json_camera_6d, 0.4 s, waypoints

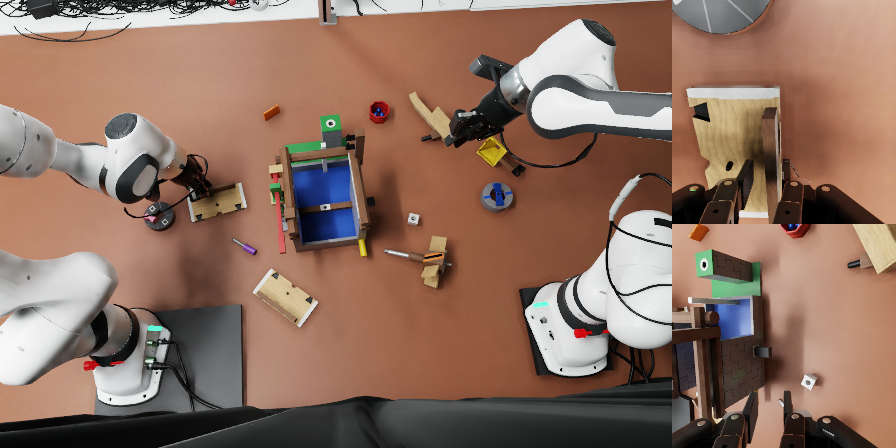R 264 -185 1025, -49 37 79, 86 6 50, 25. L -349 -95 1248, 25 29 92, -27 -89 36, 29. Camera 1171, -1 -35 -94
{"right": {"position": [0.264, -0.185, 1.025], "rotation": [-0.139, -0.926, 0.350, 0.862, 0.061, 0.503], "gripper": 0.025}, "left": {"position": [-0.349, -0.095, 1.248], "rotation": [-0.931, 0.336, 0.141, -0.269, -0.895, 0.356], "gripper": 0.029}}

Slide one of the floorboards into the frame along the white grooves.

{"right": {"position": [0.264, -0.185, 1.025], "rotation": [-0.139, -0.926, 0.350, 0.862, 0.061, 0.503], "gripper": 0.025}, "left": {"position": [-0.341, -0.097, 1.256], "rotation": [-0.925, 0.347, 0.156, -0.281, -0.899, 0.336], "gripper": 0.028}}
